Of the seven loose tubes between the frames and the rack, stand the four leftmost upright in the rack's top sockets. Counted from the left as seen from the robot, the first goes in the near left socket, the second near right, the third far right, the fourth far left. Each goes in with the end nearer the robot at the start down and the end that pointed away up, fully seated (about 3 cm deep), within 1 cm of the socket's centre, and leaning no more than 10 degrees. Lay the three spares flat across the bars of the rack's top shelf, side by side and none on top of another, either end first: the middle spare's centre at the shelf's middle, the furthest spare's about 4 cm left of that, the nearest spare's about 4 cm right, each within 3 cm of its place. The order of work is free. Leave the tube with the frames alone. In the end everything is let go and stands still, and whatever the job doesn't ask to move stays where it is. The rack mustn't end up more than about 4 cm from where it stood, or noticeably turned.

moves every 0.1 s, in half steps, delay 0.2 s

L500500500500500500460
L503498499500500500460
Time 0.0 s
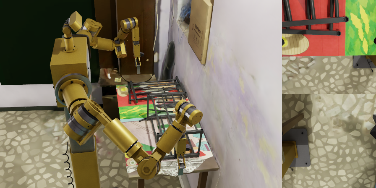C534 R542791517502600502511502401091e508739477 L490790750505600499514499401091e456744783

L503498499500500500460
L503498499500500500466
L502498501498498499483
L502498501499498497494
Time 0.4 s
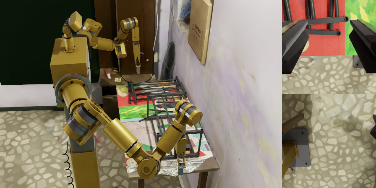C534 R542791517502600502511502401091e508739477 L490790750505600499514499401035e456744783

L502500501
hold
hold
hold
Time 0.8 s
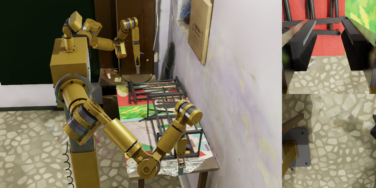C534 R542791517502600502511502401091e508739477 L490790749505600499514498401028e456745782

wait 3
L501506496501498503500e504502495
L504520487503494503500e509506486
L510538476507486504500e513514475
L512560464510480508500e517522461
L512578451513478506500e519530449
L511590442518476504500e519538437
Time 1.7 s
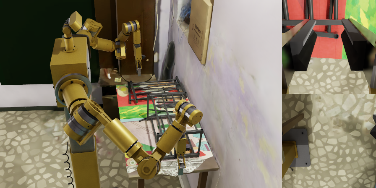C534 R542791517502600502511502401091e508739477 L493799744502600505528505404028e458748776

L509600434521476501500e518542426
L506606424520478496500e514546418
L503608415520482490500e505548413
L501602408518486483500e501548408
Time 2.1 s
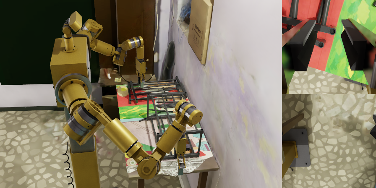C534 R542791517502600502511502401091e508739477 L496817733502598518545516412028e461755764

L500594399516492478500e493546405
L496584391511496474500e487544405
L492570384505500472500e481538410
L488556382501504473500e479532417
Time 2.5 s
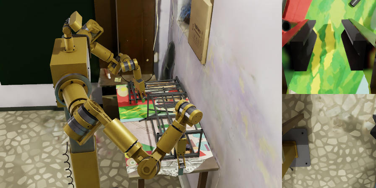C534 R542791517502600502511502401091e508739477 L498836713516594530557516419028e461764746

L486544388497506476500e478528425
L486530403494508479500e478522440
L485520424495506484500e481516456
L488512454496504492500e490508473
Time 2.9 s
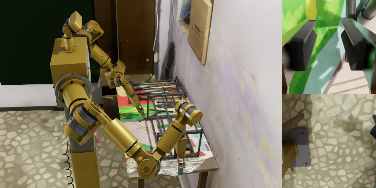C534 R542791517502600502511502401091e508739477 L497845691535590528557504418028e457770732

L494504479e495502490
L499500496
hold
hold
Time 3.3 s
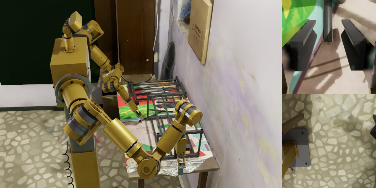C534 R542791517502600502511502401091e508739477 L495847686538589526556500417028e455771728

hold
L506512506e498500506
L520532517e499500516
L522536524503498499500e501500517
L511518518e499500508
L503504505
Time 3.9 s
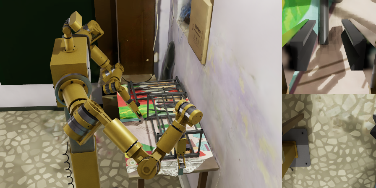C534 R542791517502600502511502401091e508739477 L498851687538589526556500417028e455771729

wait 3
L499502502
hold
L500504500
L500504500
L500504500
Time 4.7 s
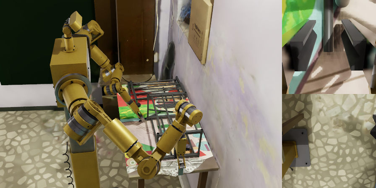C534 R542791517502600502511502401091e508739477 L498852688538588527556500417028e455771729

hold
L500504500
L500504500
L499504502
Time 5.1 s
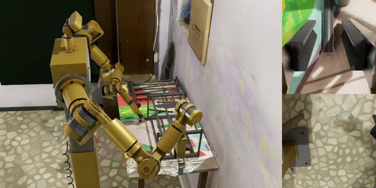C534 R542791517502600502511502401091e508739477 L498853688538588527556500417028e455771729

L500504500
L500500500
hold
hold
L498498499
L497496501
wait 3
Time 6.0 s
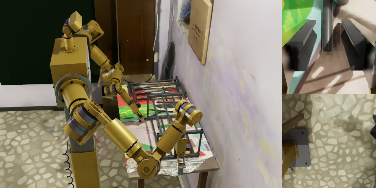C534 R542791517502600502511502401091e508739477 L498853688538588526556500417028e455772729

hold
L501496498500500500472
L499494496500500500472
L501494496500500500483
L501498498500500500491
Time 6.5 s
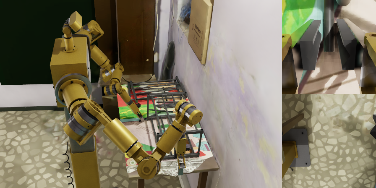C534 R542791517502600502511502401091e508739477 L498853688538588527556501417011e455772729

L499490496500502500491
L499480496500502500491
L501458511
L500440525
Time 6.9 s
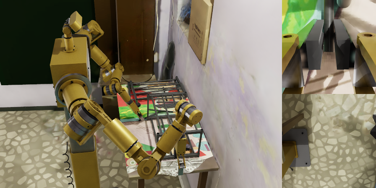C534 R542791517502600502511502401091e508739477 L498851688539588527556501417011e455771730

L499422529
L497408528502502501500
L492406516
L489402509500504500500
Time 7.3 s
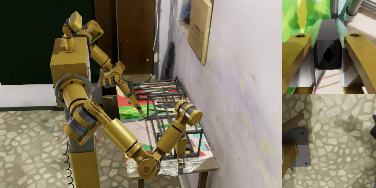C534 R542791517502600502511502401091e508739477 L497835694538588528555502417000e458769731

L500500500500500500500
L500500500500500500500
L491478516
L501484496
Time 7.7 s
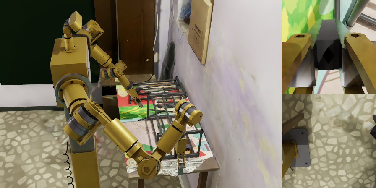C534 R542791517502600502511502401091e508739477 L495827697537588530555505417000e460767731

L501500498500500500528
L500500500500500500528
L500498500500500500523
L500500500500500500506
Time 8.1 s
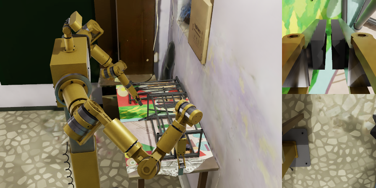C534 R542791517502600502511502401091e508739477 L495824697538588529555504417024e460767731

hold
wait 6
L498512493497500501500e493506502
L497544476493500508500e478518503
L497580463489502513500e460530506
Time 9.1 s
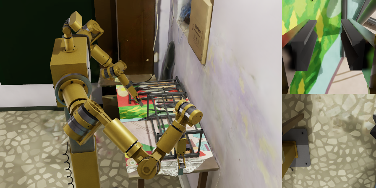C534 R542791517502600502511502401091e508739477 L495825696538588528554503416027e458769731

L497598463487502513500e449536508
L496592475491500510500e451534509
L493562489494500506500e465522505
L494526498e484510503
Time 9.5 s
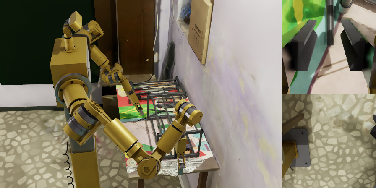C534 R542791517502600502511502401091e508739477 L496844688531593519552500415027e452773732

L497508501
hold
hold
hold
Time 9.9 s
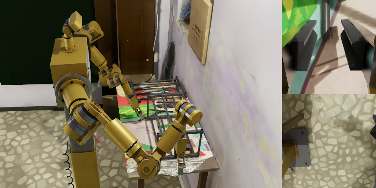C534 R542791517502600502511502401091e508739477 L495846687530594518552500415027e449775733

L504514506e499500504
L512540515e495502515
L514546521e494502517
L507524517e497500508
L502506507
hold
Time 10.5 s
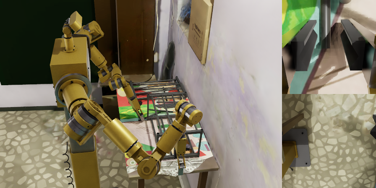C534 R542791517502600502511502401091e508739477 L497852689530594518553499415027e448776735

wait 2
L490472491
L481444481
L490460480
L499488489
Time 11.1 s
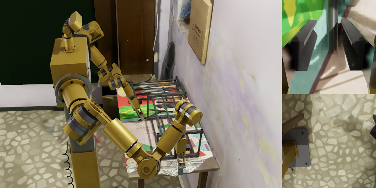C534 R542791517502600502511502401091e508739477 L495848689530593519553501415027e448775734

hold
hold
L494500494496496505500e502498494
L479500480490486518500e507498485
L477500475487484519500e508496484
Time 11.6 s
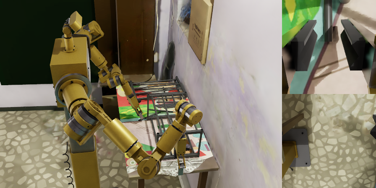C534 R542791517502600502511502401091e508739477 L494846687526595517555500416027e449775732

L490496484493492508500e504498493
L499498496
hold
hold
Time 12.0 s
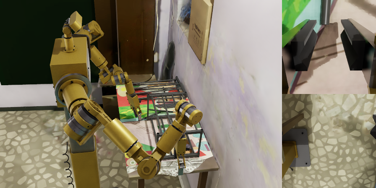C534 R542791517502600502511502401091e508739477 L492846685520597515559500419027e450775730

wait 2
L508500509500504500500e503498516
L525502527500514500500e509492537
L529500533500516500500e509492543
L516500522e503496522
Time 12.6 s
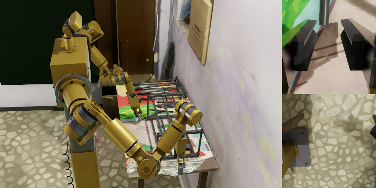C534 R542791517502600502511502401091e508739477 L493846686520597513554500416027e451774732

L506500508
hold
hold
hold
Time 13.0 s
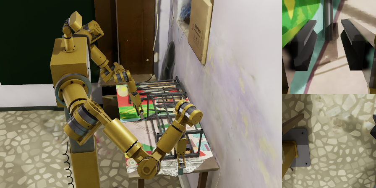C534 R542791517502600502511502401091e508739477 L496846689520597513552500415027e451774735

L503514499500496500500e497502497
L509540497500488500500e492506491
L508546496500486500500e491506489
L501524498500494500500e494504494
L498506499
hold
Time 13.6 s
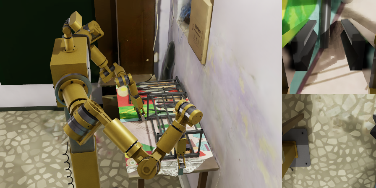C534 R542791517502600502511502401091e508739477 L497853688520597514558500419027e450774735

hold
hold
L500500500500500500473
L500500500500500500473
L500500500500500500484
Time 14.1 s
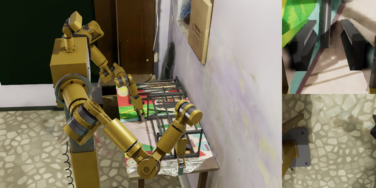C534 R542791517502600502511502401091e508739477 L497853689520597514558500419017e450774735

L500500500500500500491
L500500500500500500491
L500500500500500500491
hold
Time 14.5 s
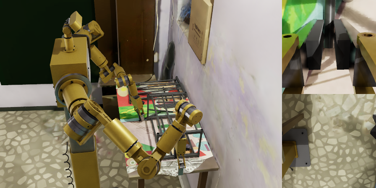C534 R542791517502600502511502401091e508739477 L497853688520597514558500419011e450774735

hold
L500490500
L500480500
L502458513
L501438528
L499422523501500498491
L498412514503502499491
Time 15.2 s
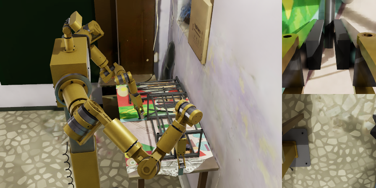C534 R542791517502600502511502401091e508739477 L496843692519597514558500418011e453773734

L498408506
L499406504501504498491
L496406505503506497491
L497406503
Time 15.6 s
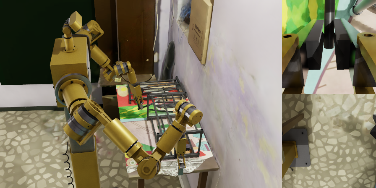C534 R542791517502600502511502401091e508739477 L495826695520597517556503417011e457770732

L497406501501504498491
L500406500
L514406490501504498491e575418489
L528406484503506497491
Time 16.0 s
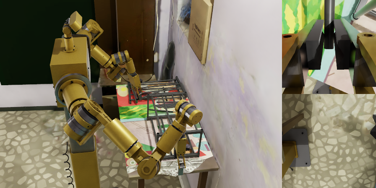C534 R542791517502600502511502401091e508739477 L493805696520596518554504416011e467760726

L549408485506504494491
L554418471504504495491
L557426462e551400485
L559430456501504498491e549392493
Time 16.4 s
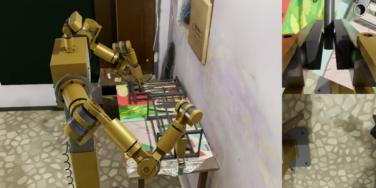C534 R542791517502600502511502401091e508739477 L500790693522595520552506415011e478745722

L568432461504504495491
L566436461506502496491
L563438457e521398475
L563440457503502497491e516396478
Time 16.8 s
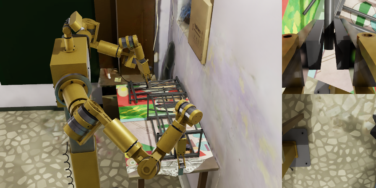C534 R542791517502600502511502401091e508739477 L513778684523595521549508413010e486726718

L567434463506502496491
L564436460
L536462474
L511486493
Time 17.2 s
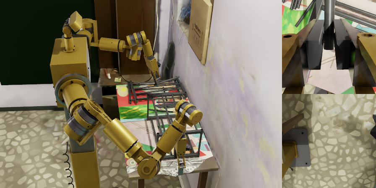C534 R542791517502600502511502401091e508739477 L526766675524594523547509412010e488710712

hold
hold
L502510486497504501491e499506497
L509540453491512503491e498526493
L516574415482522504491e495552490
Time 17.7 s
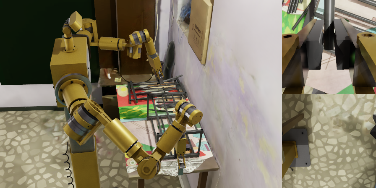C534 R542791517502600502511502401091e508739477 L527765673525594522547508412010e487708708

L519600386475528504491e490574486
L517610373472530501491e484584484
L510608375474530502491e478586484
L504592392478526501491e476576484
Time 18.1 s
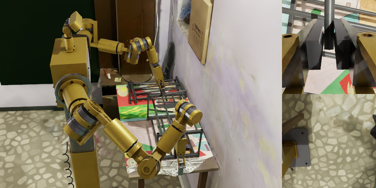C534 R542791517502600502511502401091e508739477 L533782650527596501528493404010e485718706

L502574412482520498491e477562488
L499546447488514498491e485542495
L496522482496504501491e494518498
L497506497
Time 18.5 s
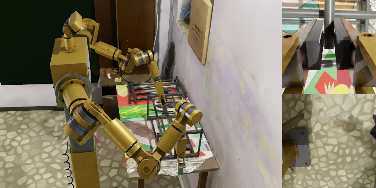C534 R542791517502600502511502401091e508739477 L534797632527595483512480403010e481730704

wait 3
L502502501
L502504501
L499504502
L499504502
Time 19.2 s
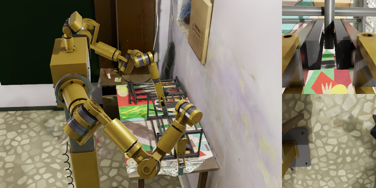C534 R542791517502600502511502401091e508739477 L534798631526595483513479403010e481732704

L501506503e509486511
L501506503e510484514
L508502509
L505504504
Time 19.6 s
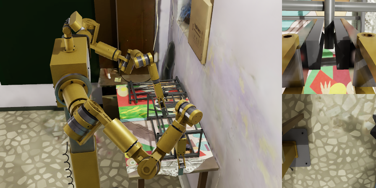C534 R542791517502600502511502401091e508739477 L533799631526595482512479403010e481731705

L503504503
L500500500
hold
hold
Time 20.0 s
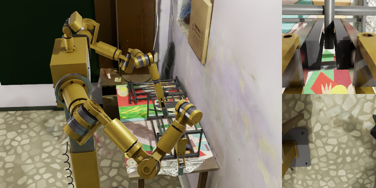C534 R542791517502600502511502401091e508739477 L534799631526595482512478403010e482731705

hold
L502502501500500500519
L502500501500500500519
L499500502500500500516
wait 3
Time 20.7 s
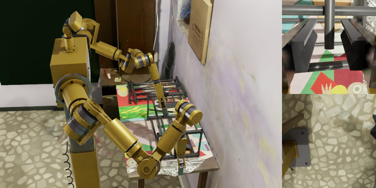C534 R542791517502600502511502401091e508739477 L534799631526595482512478403027e482730706

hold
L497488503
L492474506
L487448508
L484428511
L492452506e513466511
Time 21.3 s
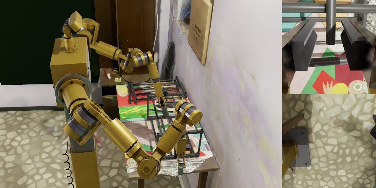C534 R542791517502600502511502401091e508739477 L532794632526595483512479403027e483729706

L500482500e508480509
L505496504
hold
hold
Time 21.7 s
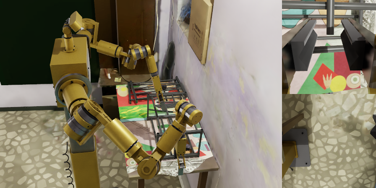C534 R542791517502600502511502401091e508739477 L531788633526595482512479403027e484725708

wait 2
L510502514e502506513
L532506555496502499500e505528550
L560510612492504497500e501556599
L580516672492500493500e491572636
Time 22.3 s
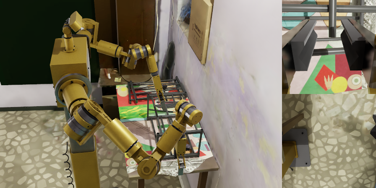C534 R542791517502600502511502401091e508739477 L535788641527594480509477403027e484729718

L588516725494494487500e472580661
L580512760499490483500e452574665
L560504764506488481500e442560651
L535500731509488484500e441542620
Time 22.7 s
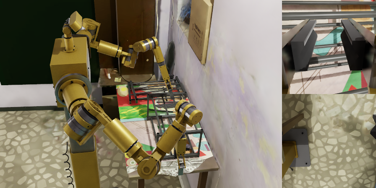C534 R542791517502600502511502401091e508739477 L553789686538590479507474404027e479741742

L516498650508492490500e458524575
L502500564503496497500e481510532
L499502515
hold
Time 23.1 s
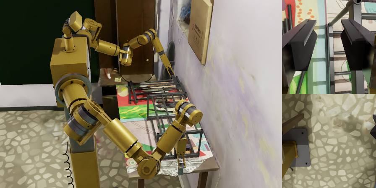C534 R542791517502600502511502401091e508739477 L557788712545588485511478403027e472747758

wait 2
L491534501503504503500e491512503
L467620504515514511500e470536507
L428714514527526520500e446560512
L387766524531536527500e429572517
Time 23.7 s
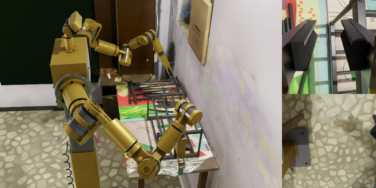C534 R542791517502600502511502401091e508739477 L554798711542590485506481402027e468750759

L370750531527536528500e429562517
L396670527519524519500e448540512
L449570515508508509500e477516505
L486518504
